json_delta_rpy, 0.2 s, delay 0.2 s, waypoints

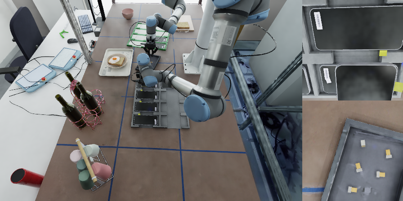R 419 -19 76, 1 6 -100, 100 -3 1, 18. L 440 281 87, -2 -35 -94, 100 -3 -1, 76. Camera 369 1127 995, 3 -58 -82, -100 -4 -1

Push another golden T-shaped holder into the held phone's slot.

{"right": {"position": {"x": 9.4, "y": 47.8, "z": -31.7}, "rotation": {"roll": -3.5, "pitch": 0.3, "yaw": 13.4}, "grip": 0.20}, "left": {"position": {"x": 3.0, "y": -2.0, "z": 0.2}, "rotation": {"roll": -0.1, "pitch": -0.1, "yaw": 1.0}, "grip": 0.41}}
